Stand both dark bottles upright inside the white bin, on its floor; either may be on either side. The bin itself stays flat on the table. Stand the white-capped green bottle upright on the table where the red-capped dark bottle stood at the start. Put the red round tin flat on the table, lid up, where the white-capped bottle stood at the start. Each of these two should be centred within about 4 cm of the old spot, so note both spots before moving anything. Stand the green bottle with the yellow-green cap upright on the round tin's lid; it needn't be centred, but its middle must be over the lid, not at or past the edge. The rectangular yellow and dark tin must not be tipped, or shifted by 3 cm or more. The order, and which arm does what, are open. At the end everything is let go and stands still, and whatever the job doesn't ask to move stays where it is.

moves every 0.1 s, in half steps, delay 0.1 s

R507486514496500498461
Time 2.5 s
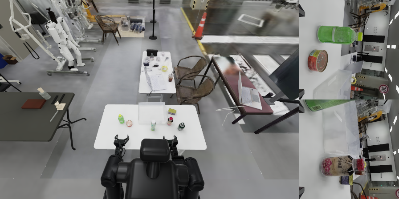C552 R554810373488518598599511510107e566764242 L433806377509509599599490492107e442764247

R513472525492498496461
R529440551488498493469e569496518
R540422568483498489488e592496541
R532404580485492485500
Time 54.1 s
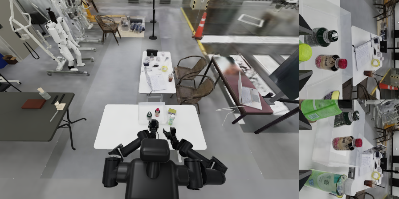C552 R548789381481542589598500520067e618740273 L514780398507542590600500492062e436761305

hold
L500504498
L498504498
L497492476
L496482452
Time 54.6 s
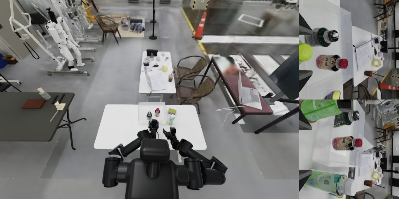C552 R548789381481542589598500520067e618740273 L514778395506542591600500493062e435761303

L496470422
L495464402
L498470418
L499482444
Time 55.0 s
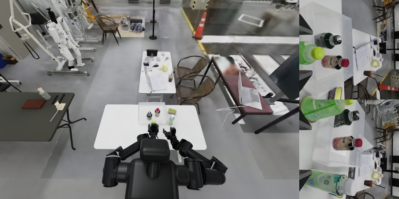C552 R548789381481542589598500520067e618740273 L513771380507542591600500493062e432763299

L499494472
L501502490e503506484
L500506498e505506488
L502502498
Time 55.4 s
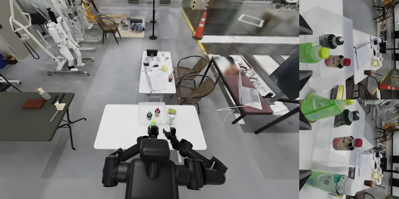C552 R548789381481542589598500520067e618740273 L512770377506542590600501493062e431764297

hold
L504502500
L504504500
L504504500
L504504500
L504504498
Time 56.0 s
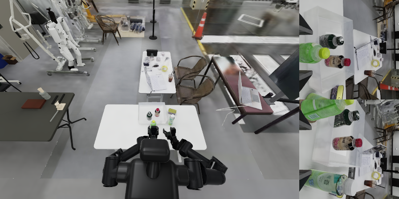C552 R548789381481542589598500520067e618740273 L512770377506542590600500493062e431764296

hold
hold
hold
hold
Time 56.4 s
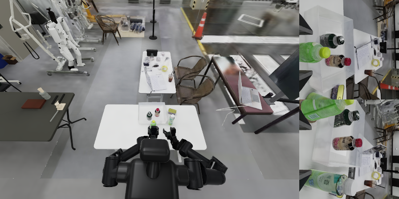C552 R548789381481542589598500520067e618740273 L512771377507542590600500493062e431764296

hold
hold
hold
hold
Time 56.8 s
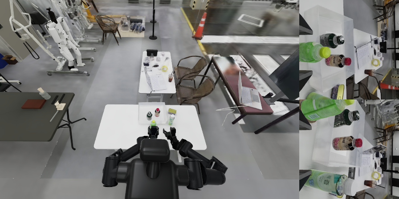C552 R548789381481542589598500520067e618740273 L512771377507542590600500492062e431764296

hold
hold
hold
hold
